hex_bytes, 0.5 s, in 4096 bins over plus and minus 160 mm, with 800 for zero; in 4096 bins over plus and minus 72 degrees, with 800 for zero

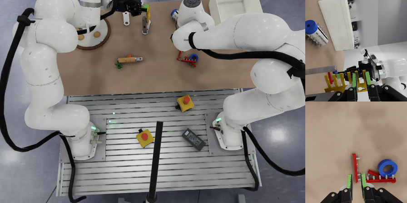R 149 1025 617, 0 100 -1, 94 0 -33, 21. L -38 913 785, 98 0 -19, 0 -100 1, 21. Camera 1083, -1 96 29, 100 1 0

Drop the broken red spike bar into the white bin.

800800800800800800C4D80A62A8087FB7FF800FF0
